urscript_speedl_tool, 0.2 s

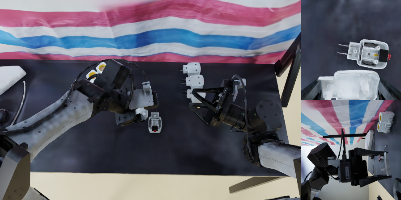R 109 696 299, -90 1 44, 0 100 -1, 89. L -48 783 304, 52 85 12, 16 4 -99, 59. Camera 877, -2 92 40, 100 2 0

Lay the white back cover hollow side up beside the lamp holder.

speedl(in_tool([0.000, 0.000, 0.000, 0.00, 0.00, 0.00]), a=5) # right
rq_move(22) # right
speedl(in_tool([-0.041, 0.022, 0.007, -0.18, -0.60, 0.31]), a=5) # left
rq_move(115) # left
